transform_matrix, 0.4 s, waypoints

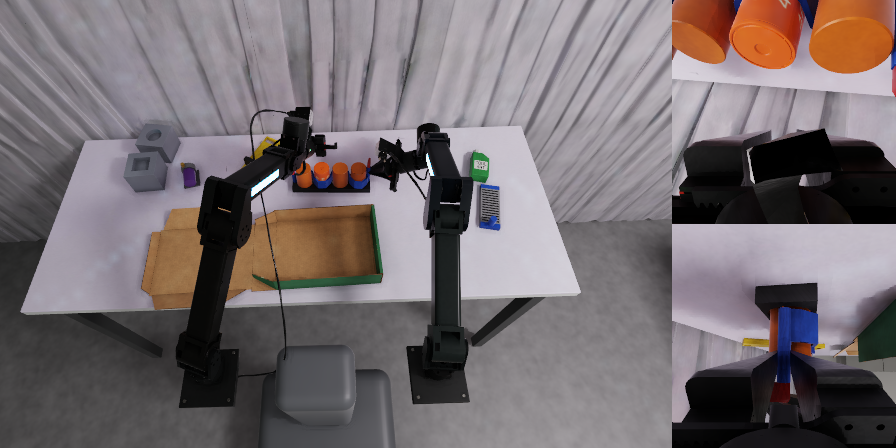R 561 -147 72, 17 83 -53, -98 19 -2, 11. L 624 18 132, 76 -30 -58, 22 95 -21, 24. Camera -159 -43 1004, 50 1 -87, -1 -100 -2
right matrix: -0.084 -0.982 0.168 0.561 -0.527 0.187 0.829 -0.147 -0.846 -0.019 -0.533 0.072; gripper: 0.011
left matrix: -0.615 0.222 0.757 0.624 -0.031 0.952 -0.304 0.018 -0.788 -0.210 -0.578 0.132; gripper: 0.024

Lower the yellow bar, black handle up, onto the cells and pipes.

right matrix: -0.102 -0.984 0.150 0.557 -0.537 0.181 0.824 -0.147 -0.837 0.003 -0.547 0.062; gripper: 0.000
left matrix: -0.592 -0.094 0.801 0.635 -0.173 0.985 -0.012 0.088 -0.788 -0.146 -0.599 0.132; gripper: 0.035
